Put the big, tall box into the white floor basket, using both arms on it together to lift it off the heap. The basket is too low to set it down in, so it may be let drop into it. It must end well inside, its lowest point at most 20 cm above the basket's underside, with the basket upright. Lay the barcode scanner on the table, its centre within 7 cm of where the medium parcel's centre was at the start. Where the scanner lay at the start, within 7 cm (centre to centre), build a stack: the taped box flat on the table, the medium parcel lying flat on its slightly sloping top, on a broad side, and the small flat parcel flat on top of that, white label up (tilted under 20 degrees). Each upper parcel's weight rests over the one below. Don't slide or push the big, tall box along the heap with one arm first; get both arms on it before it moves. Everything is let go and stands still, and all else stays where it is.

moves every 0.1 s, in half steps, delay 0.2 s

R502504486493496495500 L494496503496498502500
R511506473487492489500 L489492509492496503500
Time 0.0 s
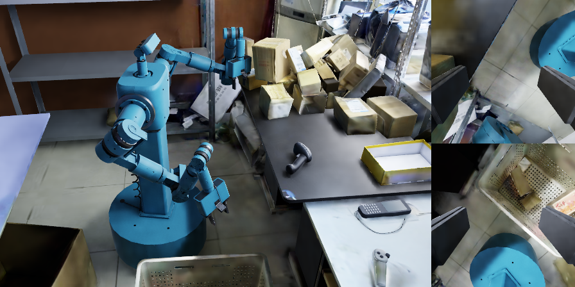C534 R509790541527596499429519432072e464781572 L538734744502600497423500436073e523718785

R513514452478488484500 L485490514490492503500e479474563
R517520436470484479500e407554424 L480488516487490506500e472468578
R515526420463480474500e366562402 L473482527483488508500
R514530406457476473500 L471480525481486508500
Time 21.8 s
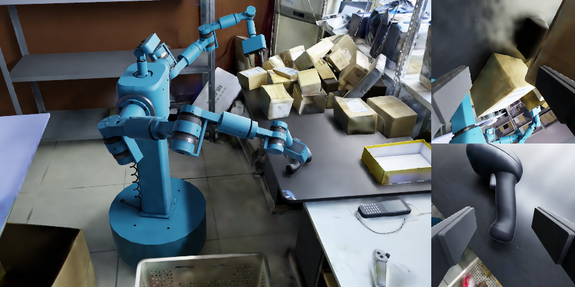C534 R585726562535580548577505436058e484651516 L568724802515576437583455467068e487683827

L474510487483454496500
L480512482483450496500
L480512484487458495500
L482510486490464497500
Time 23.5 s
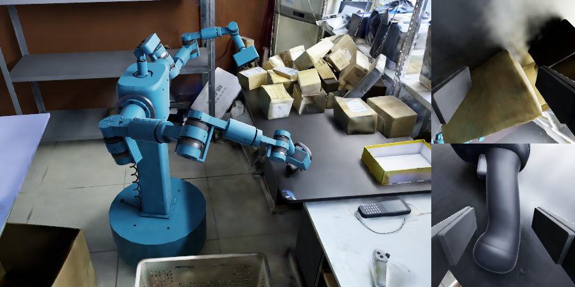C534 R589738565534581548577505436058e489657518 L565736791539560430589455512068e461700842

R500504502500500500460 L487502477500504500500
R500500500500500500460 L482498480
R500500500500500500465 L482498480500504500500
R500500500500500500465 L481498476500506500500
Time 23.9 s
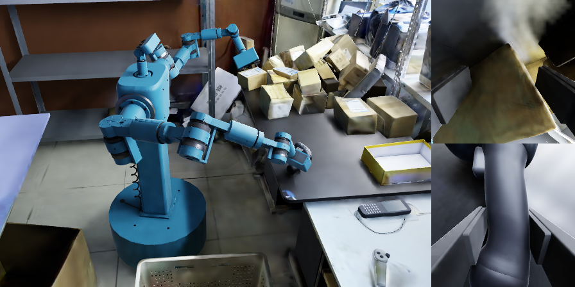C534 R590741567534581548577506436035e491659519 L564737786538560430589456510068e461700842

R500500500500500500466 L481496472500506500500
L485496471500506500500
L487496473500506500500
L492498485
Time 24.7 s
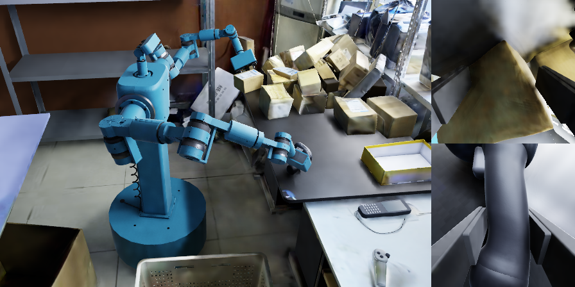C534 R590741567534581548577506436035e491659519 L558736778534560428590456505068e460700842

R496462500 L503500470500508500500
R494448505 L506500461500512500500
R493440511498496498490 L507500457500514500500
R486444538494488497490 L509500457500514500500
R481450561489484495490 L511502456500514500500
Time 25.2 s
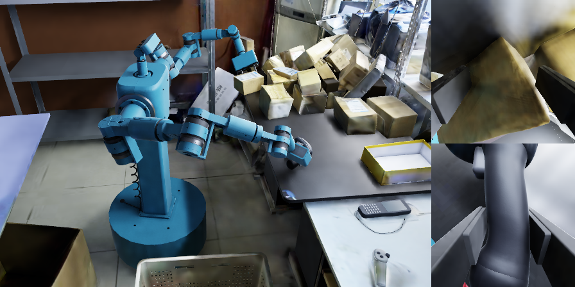C534 R589733568534581548577505437035e489655521 L559735770529560425589455499068e464698841

R475452585487478493490 L511502456500512500500
R469452602485472492490 L511502456500512500500
R468452610487472491490 L511500456500512500500
R470452612491474491490 L509500457500510500500
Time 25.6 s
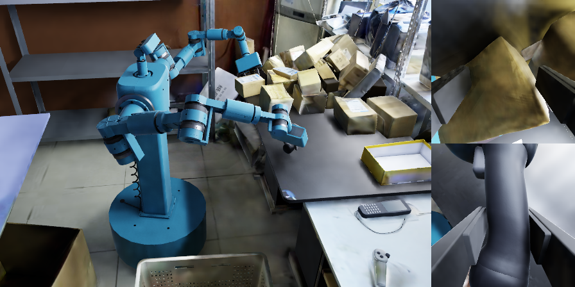C534 R584722582531584545585497448035e488647529 L562735761522559422589455490068e473694837

R470456614495476490490 L506502463
R471458616497480492490 L506502467
R471460616501482492490 L503484492
R473462618503482492490 L501466512
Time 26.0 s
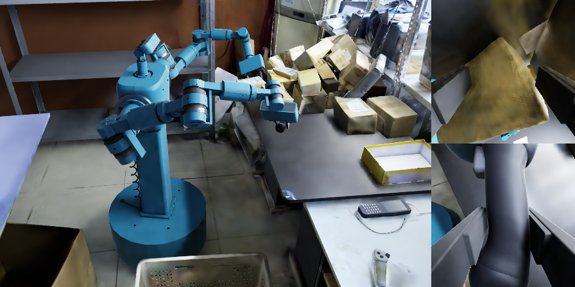C534 R578712607527584546593488466035e486640542 L564735753518559421588455485068e479692834

R473468618505486491490 L506440519502502500500
R475470619507490491490 L506422519
R473474620507492491490 L503410488504506498500
R473478622507494491490 L501404458506510497500
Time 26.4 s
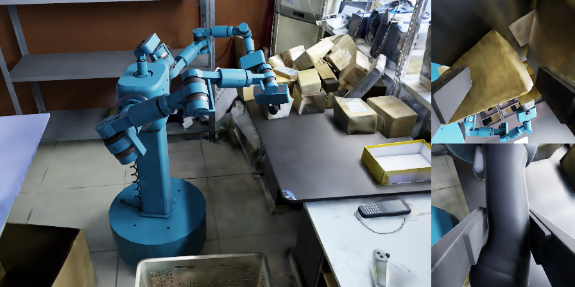C534 R572704632527581552596483476035e485637554 L564727755516560422588456484068e481688832

R473480620505496491490 L495400440508508497500
R473484620503498492490 L492400430510504499500
R474488608501500494490 L488400427510500501500
R476492593499500494490 L486400427510496501500
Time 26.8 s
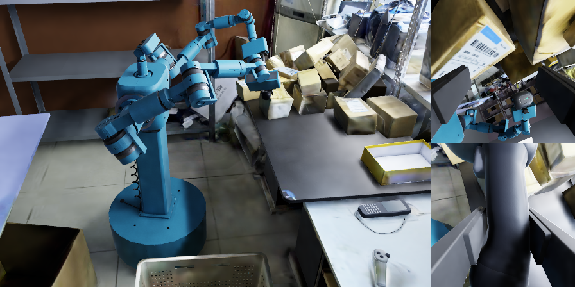C534 R566699658531576557595478478035e483635567 L564706745513564424587456478068e486676826

R483494566 L482406424514490500500
R487496546500500498490 L479410418516486502500
R496498523 L478426410523480504495
R500500504 L481440399528476503495
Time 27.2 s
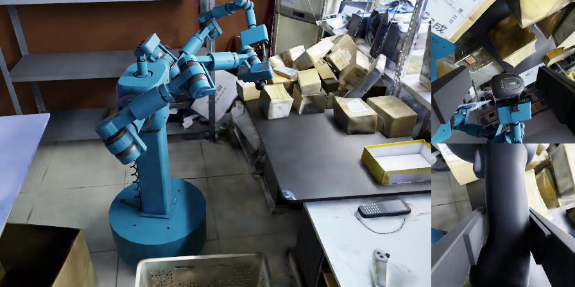C534 R562697676534575557594474478035e481636580 L560684729515571431590461479068e489658815

L488472391538484496500
L497502384547492493500
L501514397544496493500e498416335
L504518409537498492500e493440346
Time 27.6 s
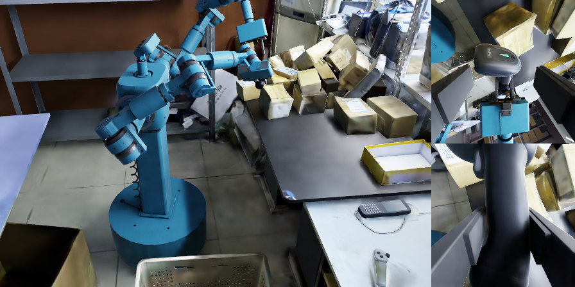C534 R562697678534575557594474478035e480636582 L558675706524585453592465484063e488637792

L505514437529498493500
L503512455520500496500
L502506480508500499500
L499502494
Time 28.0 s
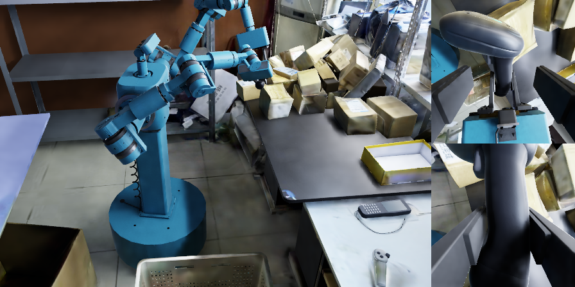C534 R562697678534575557594474478035e480636582 L558679689529593476591466477063e488625763

hold
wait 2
L506516497
L513530493
L515540490
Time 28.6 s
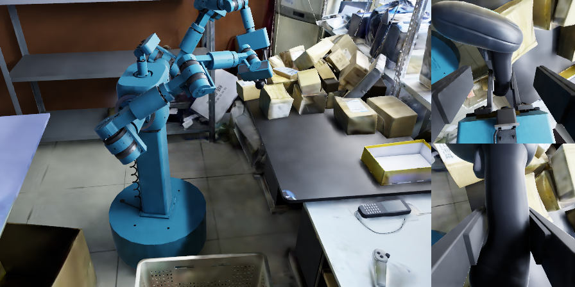C534 R562697678534575557594474478035e480636582 L559680688529593478591466476063e489625759

L515546490
L515542492
L511538493
L509534493
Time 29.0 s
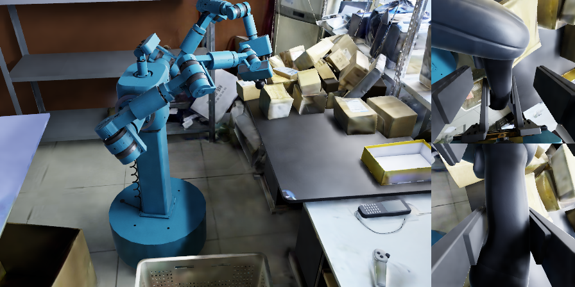C534 R562697678534575557594474478035e480636582 L562688686529593478591466476063e492627759

L510530495
L506516497502500500460
L500504500502500500460
L500500500500500500460
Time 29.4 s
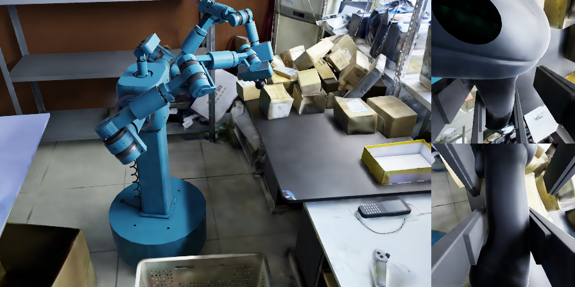C534 R562697678535575557594474478035e480636582 L564695684529593479591466476057e494629758

L500500500500500500461
L500500500500500500461
L500500500500500500461
hold
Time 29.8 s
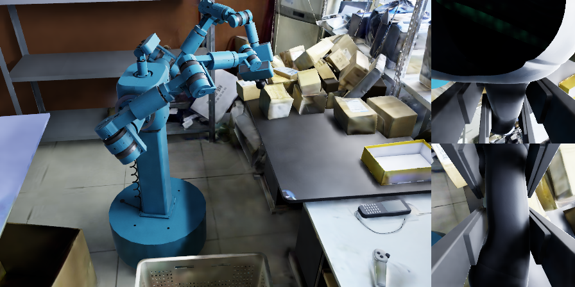C534 R563697677535575557594473477035e480636582 L564695684529594479591467476040e494629758

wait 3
R500500500500500500522
R500500502500500498522
R498500502500500500517
hold
hold
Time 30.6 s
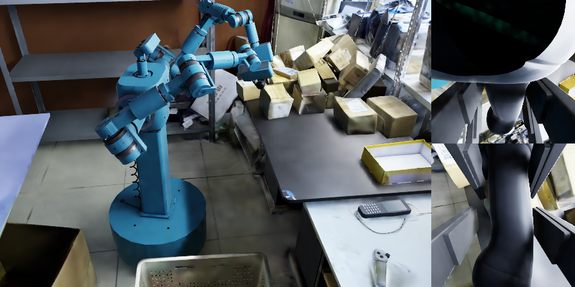C534 R562697678535575557594473477054e480636582 L564695684529594479591467476040e494629758

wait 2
R494486487
R487472477
R483456460 L498498516500500502490
R480448446502498500500 L496498535500500504490
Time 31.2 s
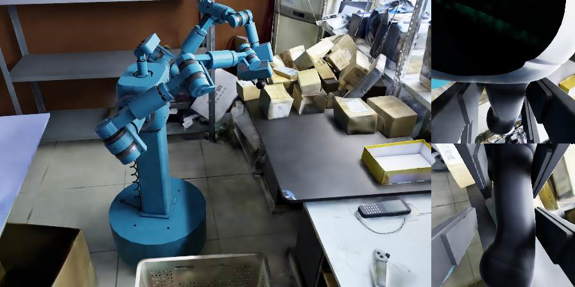C534 R561695676535575557594474478055e479634580 L564695684529594479591467476040e494629758

R514494446506490499481 L494496559499498508490
R544544447510486501481 L492494577499496510490
R553572454513494507475 L490492596499498510490
R556578464513500509483 L488492608499498512490
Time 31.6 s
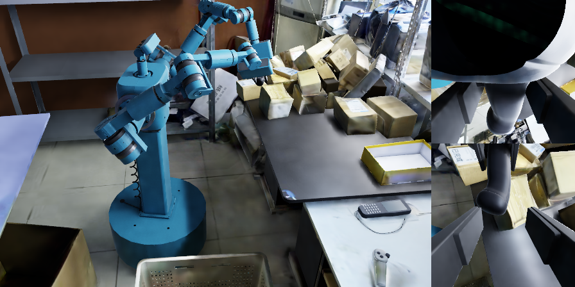C534 R561691666531573561595474482040e480632570 L563694694525595479593470477040e494630765

R566586475517504506481 L488492612497500510490
R573590484521510506487 L488492614495504507490
R568582493521512506491 L489496616495504507490
R566570499523510504500 L490498614497506506490e476520573
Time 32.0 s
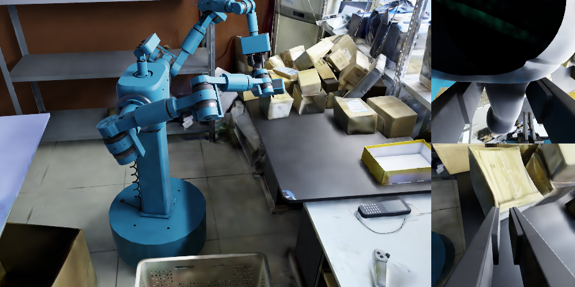C534 R575708660529566569596480479006e494648559 L560693717517596478595478477040e492633782

R548552501516506502500 L492508612496510504490e477524567
R532538500510506503500 L494518613496510504490
R514516500506502501500 L494532609499510506490
R502504500 L495542605501512506490
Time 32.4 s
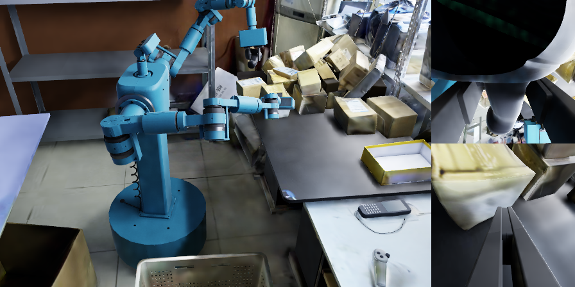C534 R587721659532557576594486471000e503664555 L558694742512596475594481471040e488639798

L500564591503512508490
L505582578505512510490
L505590566507510511490
L504592556507508513490
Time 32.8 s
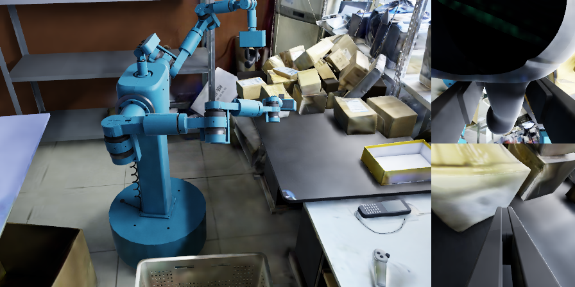C534 R588722659533556576594486470000e504667555 L558706764504597476591486461040e487648809

L503580542505508510490
L503570528505504508490e512518503
L502562516e508514503
L499560508
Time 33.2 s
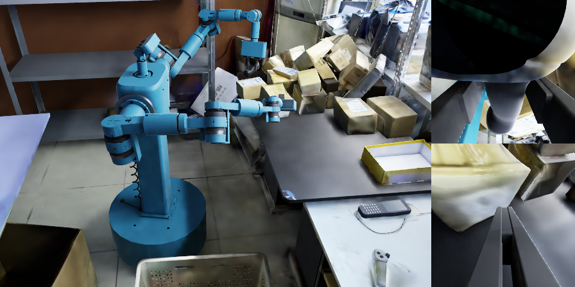C534 R588722659533556576594486470000e504667555 L559724775495598482589496455040e492657812

L498550504
L498538502
L498530500
L498526500
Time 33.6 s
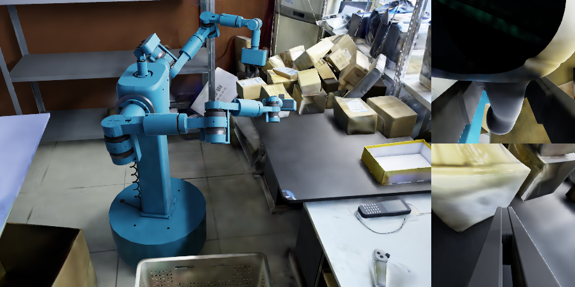C534 R588722659533556576594486470000e504667555 L559736777494598482589497454040e493660813

L500514500500502500523
L500504500500500500523
L500500500500500500519
hold
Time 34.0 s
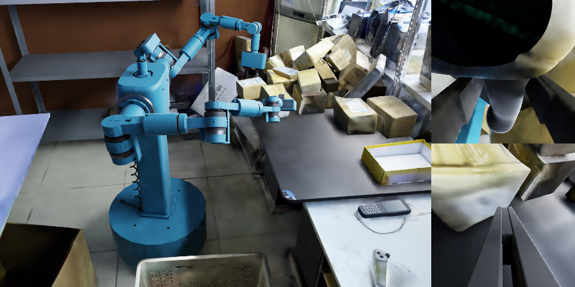C534 R588722659533556576594486470000e504667555 L559740777494598482589497454051e493662814

hold
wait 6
L500484502
R500502500 L501466506
L505444508
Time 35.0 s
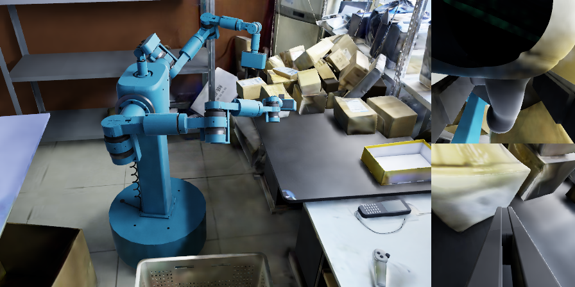C534 R588722659533556576594486470000e504667555 L559739777494598483589497454062e493662814

L507428509500498500500
L508430481496482498500
L511436451492468497500
L508448423485460496494
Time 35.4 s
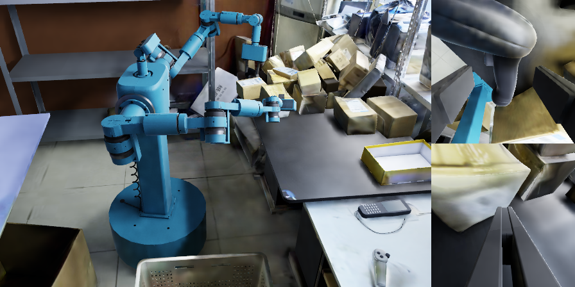C534 R588722659533556576594486470000e504667555 L559727778494598482590498457062e492657812

L505460403479454492494
L505468395473460491494
L502470391467464492500e468484516
L502478391469470491495e473484511
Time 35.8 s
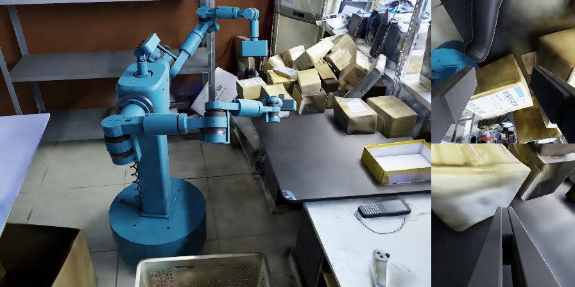C534 R588722659533556576594486470000e504667555 L562717760506595469599490489055e488651811

L506484393471474489500
L514496392477478488500
L519504395485482488500
L520514411497488488500
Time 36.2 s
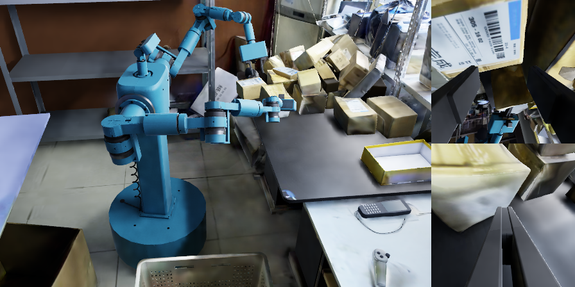C534 R588722659533556576594486470000e504667555 L564712734524583450597482516049e484649813

L520522429507494489500
L519520450507498493500
Re497492506 L512516466508500495500
Re497492506 L506508483e503476470
